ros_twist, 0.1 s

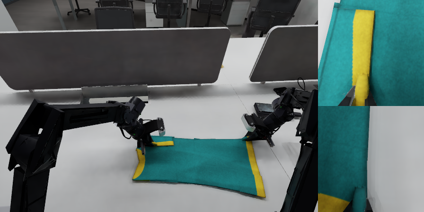R 374 -414 16, 0 51 -86, 100 -5 -2, 12. L 368 2 20, 2 -49 -87, -100 -6 1, 12. Camera -35 -5 621, 72 -4 -69, -6 -100 0

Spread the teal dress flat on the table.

right_twist: {linear: {x: 0.000, y: 0.000, z: 0.000}, angular: {x: 0.00, y: 0.00, z: 0.00}}
right_gripper: {position: 0.000}
left_twist: {linear: {x: 0.000, y: 0.000, z: 0.000}, angular: {x: 0.00, y: 0.00, z: 0.00}}
left_gripper: {position: 0.000}
